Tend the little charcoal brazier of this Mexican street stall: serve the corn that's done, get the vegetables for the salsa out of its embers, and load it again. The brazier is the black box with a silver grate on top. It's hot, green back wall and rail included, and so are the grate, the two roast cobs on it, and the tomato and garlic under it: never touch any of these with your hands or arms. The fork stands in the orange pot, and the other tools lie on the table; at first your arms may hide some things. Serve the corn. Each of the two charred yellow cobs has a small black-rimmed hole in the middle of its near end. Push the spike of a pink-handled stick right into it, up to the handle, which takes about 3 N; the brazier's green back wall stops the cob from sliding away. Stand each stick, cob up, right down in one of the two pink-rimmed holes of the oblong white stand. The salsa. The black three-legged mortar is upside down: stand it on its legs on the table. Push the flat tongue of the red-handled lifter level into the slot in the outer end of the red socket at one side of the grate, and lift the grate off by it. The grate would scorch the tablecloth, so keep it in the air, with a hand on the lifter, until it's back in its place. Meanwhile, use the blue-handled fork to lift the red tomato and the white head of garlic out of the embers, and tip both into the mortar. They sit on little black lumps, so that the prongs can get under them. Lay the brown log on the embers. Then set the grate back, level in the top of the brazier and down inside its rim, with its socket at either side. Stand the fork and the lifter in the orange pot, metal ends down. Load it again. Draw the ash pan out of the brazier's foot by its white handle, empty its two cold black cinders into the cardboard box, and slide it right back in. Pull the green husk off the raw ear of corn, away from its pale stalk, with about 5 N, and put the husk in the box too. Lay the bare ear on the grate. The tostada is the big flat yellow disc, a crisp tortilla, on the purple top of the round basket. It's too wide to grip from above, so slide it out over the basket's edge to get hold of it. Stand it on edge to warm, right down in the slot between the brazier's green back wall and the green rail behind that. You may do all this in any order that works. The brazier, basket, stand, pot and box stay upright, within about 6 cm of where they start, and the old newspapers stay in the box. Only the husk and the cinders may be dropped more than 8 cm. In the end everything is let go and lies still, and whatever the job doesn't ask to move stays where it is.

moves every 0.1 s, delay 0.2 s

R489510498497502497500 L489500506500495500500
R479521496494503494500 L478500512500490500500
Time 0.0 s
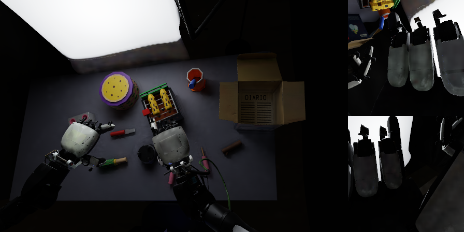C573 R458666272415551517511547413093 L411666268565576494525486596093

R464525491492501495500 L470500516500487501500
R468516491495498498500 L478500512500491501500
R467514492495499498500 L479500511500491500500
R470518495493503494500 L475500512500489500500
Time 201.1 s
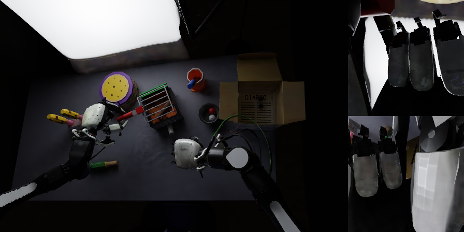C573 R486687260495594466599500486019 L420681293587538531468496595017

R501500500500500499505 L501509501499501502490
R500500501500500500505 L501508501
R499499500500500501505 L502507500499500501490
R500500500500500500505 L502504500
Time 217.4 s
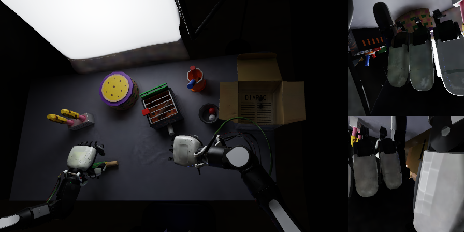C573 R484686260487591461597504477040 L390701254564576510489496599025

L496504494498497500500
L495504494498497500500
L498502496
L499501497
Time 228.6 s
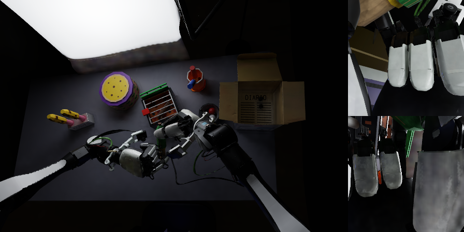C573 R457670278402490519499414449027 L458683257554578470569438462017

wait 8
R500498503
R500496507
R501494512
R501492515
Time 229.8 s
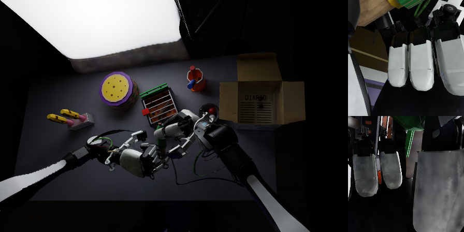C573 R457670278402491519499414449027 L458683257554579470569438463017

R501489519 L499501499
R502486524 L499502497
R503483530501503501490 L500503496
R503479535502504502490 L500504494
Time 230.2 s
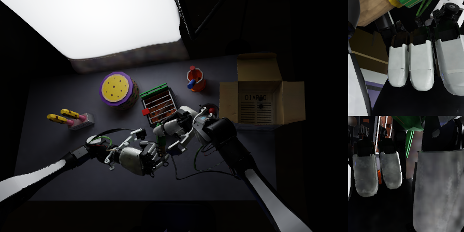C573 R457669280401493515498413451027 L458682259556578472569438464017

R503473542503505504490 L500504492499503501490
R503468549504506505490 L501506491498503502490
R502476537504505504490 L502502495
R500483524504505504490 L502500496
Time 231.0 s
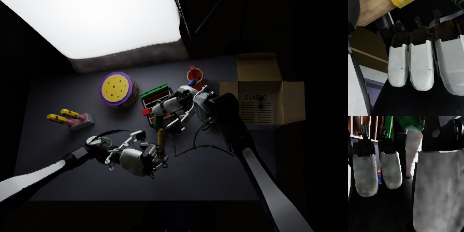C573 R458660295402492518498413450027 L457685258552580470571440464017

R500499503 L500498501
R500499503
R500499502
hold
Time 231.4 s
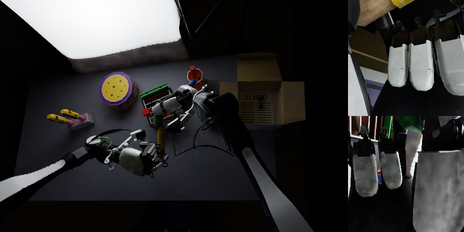C573 R458660295402491518498414450027 L457684259553579471570439464017

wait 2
R514498505502501495490 L501500508496499504490
R528497509503501489490 L501500517493497508490
R532494511503502490490 L502498522495495508490
R535494509502503489490 L501498524494494509490
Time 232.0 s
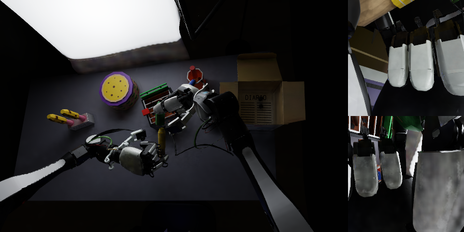C573 R460660297402496518494415448027 L457683259551579467572439466017

R538496507502502486490 L501499525491494511490
R528496504501501489490 L502499521494495508490
R526495502501501489490 L502498523495494508490
R530497500501500485490 L501499523491494511490
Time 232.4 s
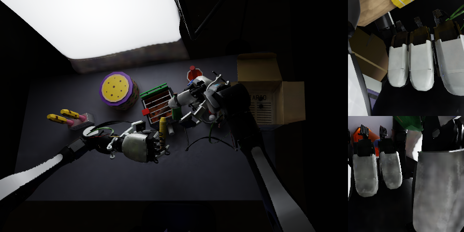C573 R473659300403513520478420444027 L458683267543581461581446479017

R533496499500500482490 L502497528490492512490
R533495499500500483490 L502496530491490512490
R532494500500500483490 L502497527491490512490
R532494501500501483490 L502498525491491512490
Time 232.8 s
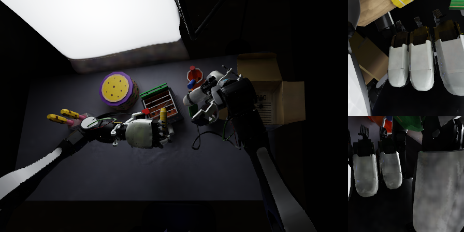C573 R486659301409534521460429442027 L458682275535580451590456493017

R532494501499502483490 L502498524491491511490
R532495500498502483490 L501497524491490511490
R531496499497502482490 L500496524491489511490
R530497499497502482490 L499496523491489511490
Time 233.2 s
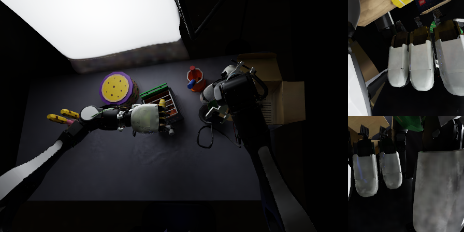C573 R501658302421556523442442443027 L458682283529576442595472511017

R528498499497502483490 L499496522491489510490
R527499500497502483490 L499497521492489510490
R528501500496502482490 L499501520492489510490
R527503500496503482490 L499504517493490510490
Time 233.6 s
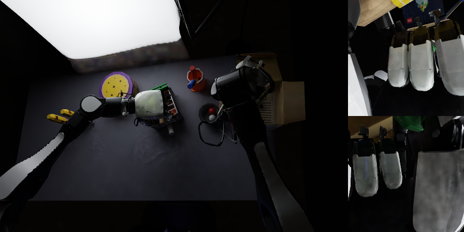C573 R514657303438575524427458446027 L457681290527570434595489528017

R525507499495503483490 L500519512496493507490
R523509499495503484490 L501530507499497503490
R516508499496502489490 L500529502
R515510499496502489490 L498517500
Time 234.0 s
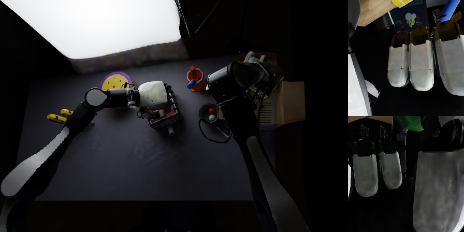C573 R525657304459588523417475450027 L456684295528567432592501539017

R517511499496502488490 L500504501
R517512499496502488490 L501498502
R509508499497501493490 L501499501
R507507499498501494490 L501499501
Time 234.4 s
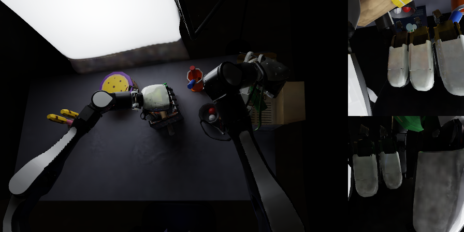C573 R532661304475595520413486453027 L456691295528567431592503539017

R507506499498500494490 L501499501
R508507498498500494490
R507507498498501495490
R507507499498501495490
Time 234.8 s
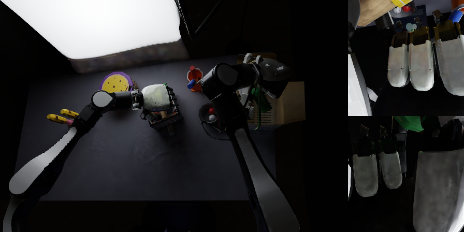C573 R535663304483597519411493455027 L456690295528567431592503539017

R507506499498501495490
R507506499498500495490
R505505499499500496490
R502503499
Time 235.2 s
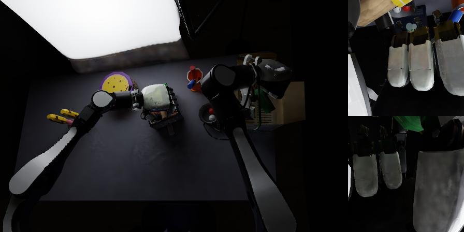C573 R537665304489598517410498456027 L456690295528567431592503539017

hold
hold
hold
R500501499499500500527 L500500500500499501515
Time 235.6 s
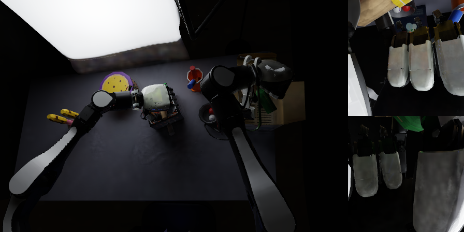C573 R538666304491598517410500456027 L456690295528567431592503539017

R500500500499500500527 L500500500500499501515
R500500500500500500521 L500500501500500500512
R500500500500500500513 L500500499500501500507
R501500499500500500509 L499501499500500500505
R501500499500500500507
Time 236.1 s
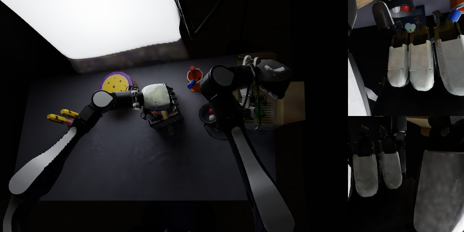C573 R538666304491598516410500456040 L456690295528567431592503540021

R500500500500500500506
R501500500500500500505
R501500500500500500505
R500500500500501500505
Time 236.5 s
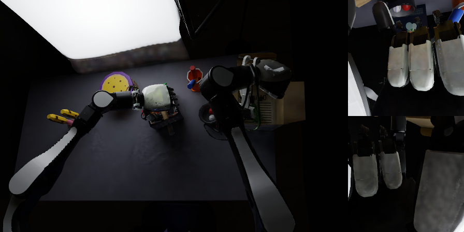C573 R538666304491598516411500455043 L457690295528567431592503539022

R501500500500501500505
R500500500500500500505
R500500500500500500505
R500500500500500500505
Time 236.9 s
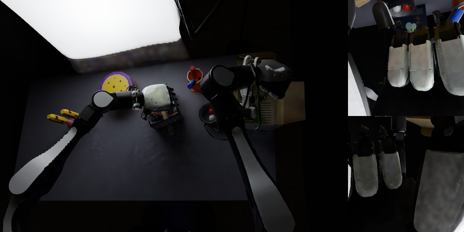C573 R538666304492598517410500456044 L457690295528567431592503539022

R499490500500500500505 L500480501
R499480500500500500505 L500460501
R499484501 L496462508501496498500
R498493502 L491477513501493496500
R498499501 L480495519500487496500
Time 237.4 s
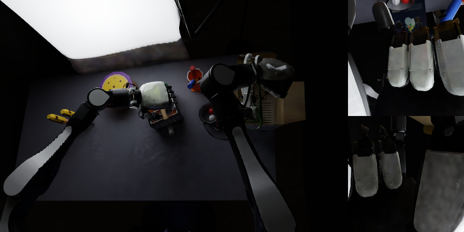C573 R539662303493598516410500456044 L457681296529566431591503541022

L473500525500483494500
L472502528500480494500
L473504527499480494500
L476505525499481494500
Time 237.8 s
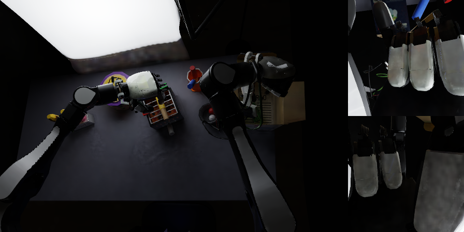C573 R539661304492598516410500456044 L450677303545564438583496556022

L478505523499481494500
L480505523499480495500
L480504523499480495500
L480503523500480495500
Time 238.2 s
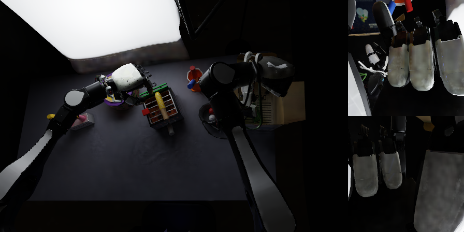C573 R538661304492598516410500456044 L441679313565559453564490576022

L480502522499480495500
L479504521497480496500
L478506520496480497500
L477509518496480498500
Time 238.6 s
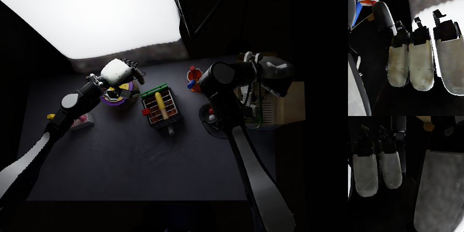C573 R538661304492598516410500456044 L433680322579554472541487590022

L476510517495480498500
L476510516494480498500
L477509516494480498500
L476507516494480499500
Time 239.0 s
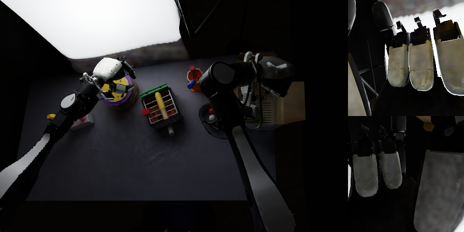C573 R538661304492598516410500456044 L424682329586550491515491598022

L478505515494481499500
L480501513493481498500
L479498513493481498500
L479498512493482497500
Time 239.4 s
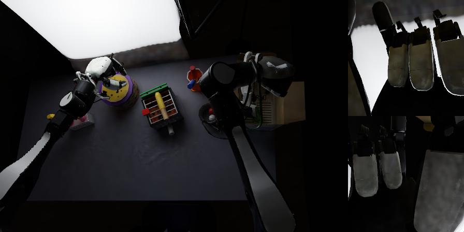C573 R538661304492598516410500456044 L414685334586549510488500599022

L480499510494485498500
L483500508495488499500
L491499505497493499500
L494500503498494499500
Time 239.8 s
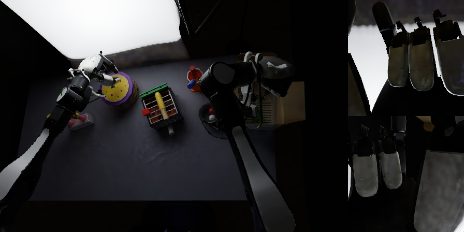C573 R538661304492598516410500456044 L406685338584549525467509594022

L493501503497494499500
L492501502497495499500
L493500503498495499500
L493500502498495499500
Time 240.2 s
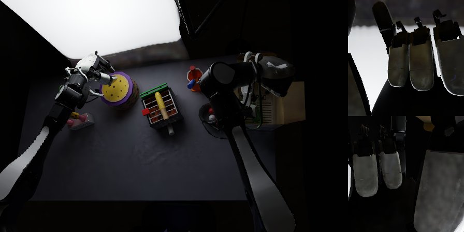C573 R538661304492598516410500456044 L402686338582549529460512591022

L494500502498495499500
L494500502498495499500
L496500502499497500500
hold
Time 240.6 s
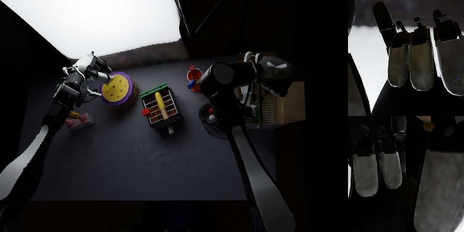C573 R538661304492598516410500456044 L399686339580549534454516587022

hold
hold
hold
hold
hold
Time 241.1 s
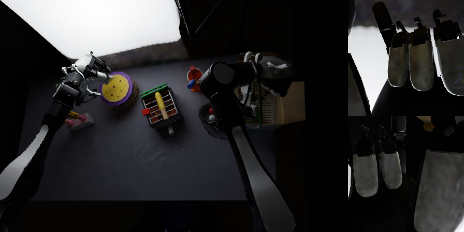C573 R538661304492598516410500456044 L398686339580549535452517586022

hold
L500507500
L500515500
L500518499
L500518499
L500513500
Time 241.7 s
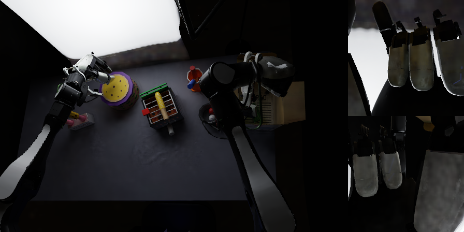C573 R538661304492598516410500456044 L399688340580549535452517586022

L500510500
L501505495
L501502491
L504502483
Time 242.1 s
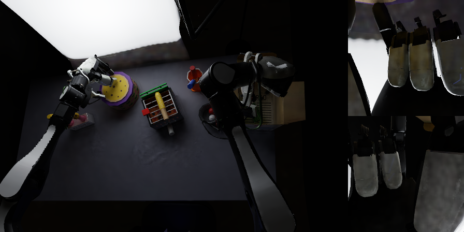C573 R538661304492598516410500456044 L399693340580549535452517586022

L504503477
L504504474
L504505475
L503506481
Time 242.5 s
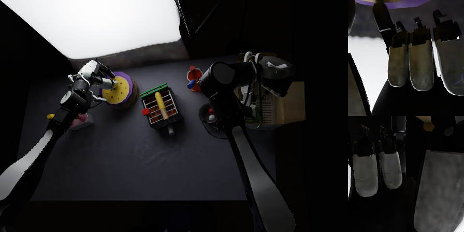C573 R538661304492598516410500456044 L401692335580547536452516586022

L503506483
L503506484
L503506485
L502506487
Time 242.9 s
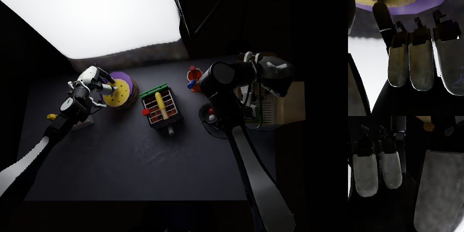C573 R538661304492598516410500456044 L401691329580548536452515586022

L501506491
L501505494
L500505498
L499506501
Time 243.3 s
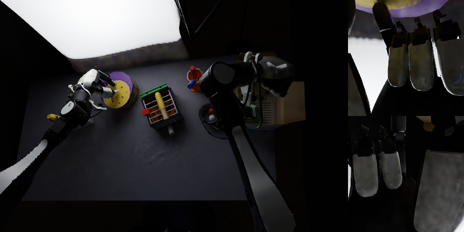C573 R538661304492598516410500456044 L402691326580548536452515586022

L499506504
L499506503
L500505500
L500506498
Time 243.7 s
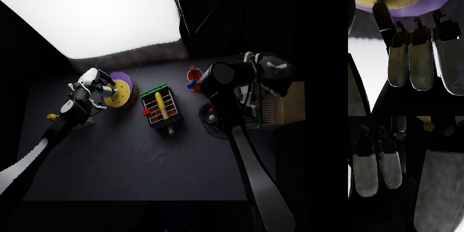C573 R538661304492598516410500456044 L402691328580548536452516586022

L500506498
L500506497
L500506497
L499505497
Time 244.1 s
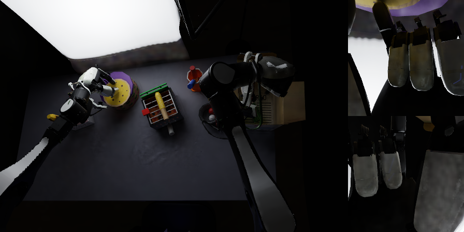C573 R538661304492598516410500456044 L402691328580548536452516586022

L499505497
L500505497
L499504498
L499504498
L499504498
L499504498
L499504498
L500504498
L500504498
L500504498
L500497498
L500490498
L498488507
L498487518
L499488518
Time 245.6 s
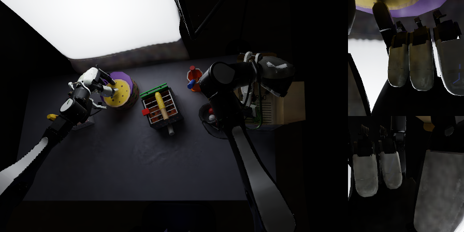C573 R538661304492598516410500456044 L402691327580550534453517586022

L499490519502499497500
L499493519
L500493520502499498500
L500493514502499498500
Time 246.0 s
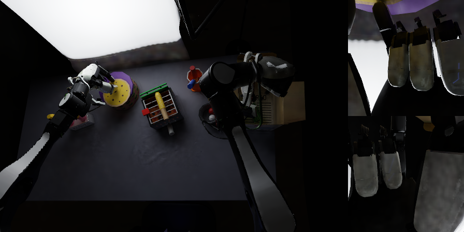C573 R538661304492598516410500456044 L401691332579551533453518586022

L500495509503499498500
L499497506503500499500
L499499505
L500498505
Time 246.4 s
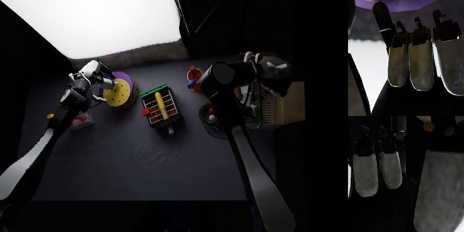C573 R538661304492598516410500456044 L401692335580550534452519586022

L500501503
L500503502
L500503501
L500502501
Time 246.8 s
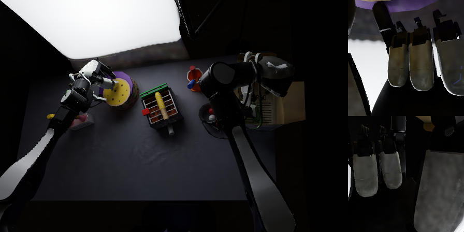C573 R538661304492598516410500456044 L401693336580549535452517586022

L501502500
L500502500
L500502500
L500502500
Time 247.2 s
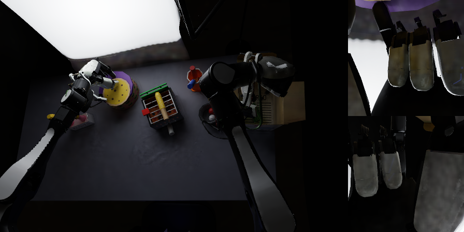C573 R538661304492598516410500456044 L401693337581548535453517586022

L500502500
L500502500
L500502500
L500502499
L500502499
L500502499
L499502500
L499502500
L500502495
L502502491
L502502486
L503502483
L503502486
L503502488
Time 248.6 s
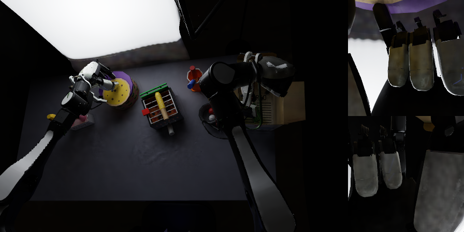C573 R538661304492598516410500456044 L401693334580548536452516586023

L504502488
L504503488
L504503489
L504503489
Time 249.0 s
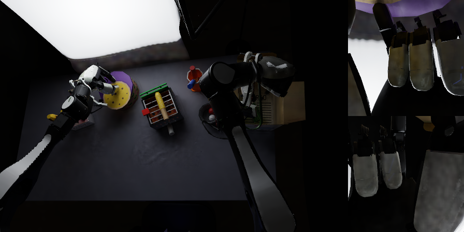C573 R538661304492598516410500456044 L402692331580548536452516586023

L504503489
L505503489
L504503492
L504503494
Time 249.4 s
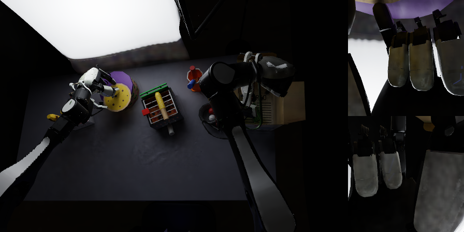C573 R538661304492598516410500456044 L402692328580548536452515586023

L504503496
L503503496
L503503496
L503503496
L503503496
L503503497
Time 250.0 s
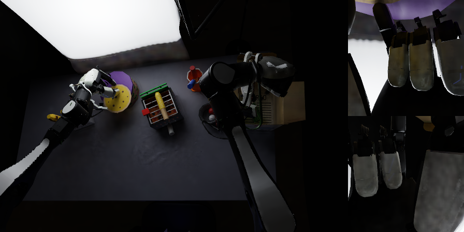C573 R538661304492598516410500456044 L402692327580549536452515586023

L503503497
L503503498
L503502498
L503502498
L502503498
L503503498
L503502498
L503502498
L502503498
L502490499
L502478501
L503473499499498497500
L502470500501495494500
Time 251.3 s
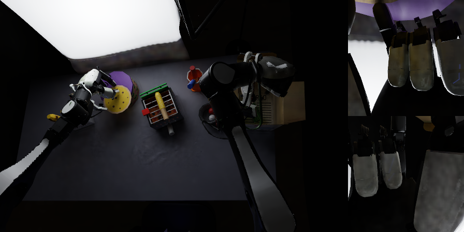C573 R538661304492598516410500456044 L403692326579551533453517587023

L501473490499491491500
L499477481497487488500
L499478476496486487500
L501476475496487487500
